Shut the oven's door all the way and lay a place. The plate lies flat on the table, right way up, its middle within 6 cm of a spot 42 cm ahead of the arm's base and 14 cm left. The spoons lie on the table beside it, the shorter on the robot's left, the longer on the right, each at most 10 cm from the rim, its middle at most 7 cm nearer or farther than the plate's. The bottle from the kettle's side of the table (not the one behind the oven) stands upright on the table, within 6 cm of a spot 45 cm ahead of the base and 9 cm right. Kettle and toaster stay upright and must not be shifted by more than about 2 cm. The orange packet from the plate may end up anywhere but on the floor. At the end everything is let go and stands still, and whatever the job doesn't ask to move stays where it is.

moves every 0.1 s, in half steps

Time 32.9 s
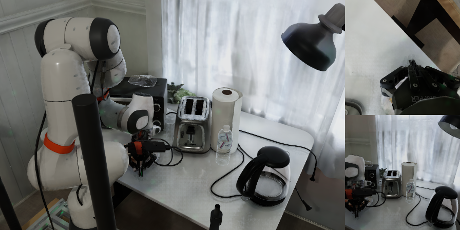C532 R467723491495598479401491485006e440563446

R549436486505532497493
R576432512509546499493
R587474525507542500493
R594518528504536499493
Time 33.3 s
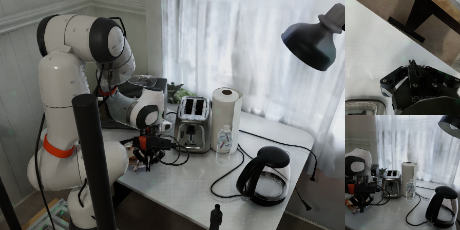C532 R476716491491598485401492506006e444560439

R571552522501522497493
R550576517498508497493
R535578512496498493493
R527572511496494493493
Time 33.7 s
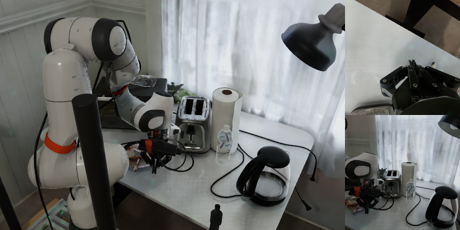C532 R481721492488598486402490515006e444563447

R524554510498492494493
R524536510499494496493
R522524511499494496493
R521518510502494496493
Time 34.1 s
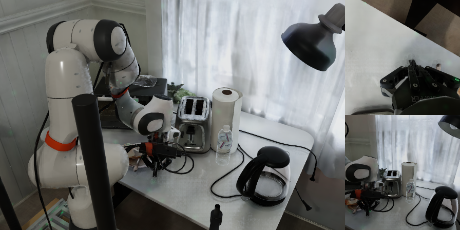C532 R482725492490598485401492514006e443566452

R518516509501494497493
R517518508501494497493
R517518508
R517518508
R517518508
R519518507
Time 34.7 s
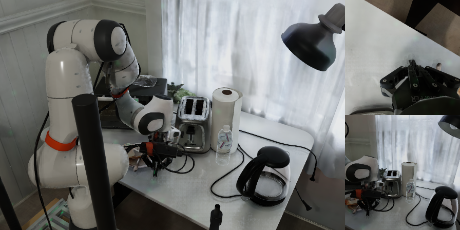C532 R482725493490598485401492513006e443566452

R516516506
R512514504
R507510503
R504508502
